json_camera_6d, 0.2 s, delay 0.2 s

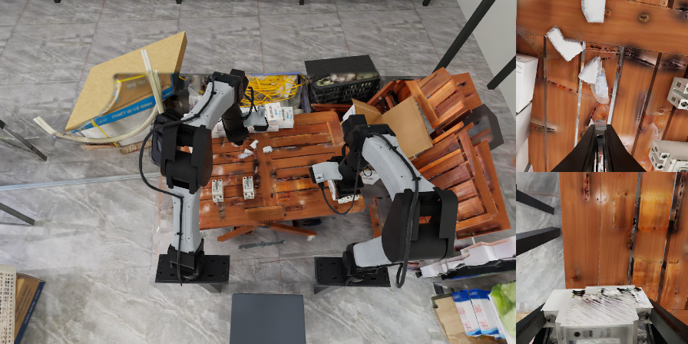R 230 42 860, -15 50 85, -16 -86 48, 68. L -61 -101 943, 12 49 86, 26 82 -51, 8. Camera 883, 0 -46 -89
{"right": {"position": [0.230, 0.042, 0.860], "rotation": [-0.975, 0.069, -0.212, -0.165, -0.862, 0.479], "gripper": 0.068}, "left": {"position": [-0.061, -0.101, 0.943], "rotation": [0.958, -0.284, 0.033, 0.261, 0.821, -0.507], "gripper": 0.008}}

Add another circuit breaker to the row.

{"right": {"position": [0.229, 0.034, 0.854], "rotation": [-0.978, 0.082, -0.194, -0.165, -0.870, 0.464], "gripper": 0.062}, "left": {"position": [-0.055, -0.114, 0.924], "rotation": [0.954, -0.299, 0.008, 0.269, 0.844, -0.464], "gripper": 0.002}}
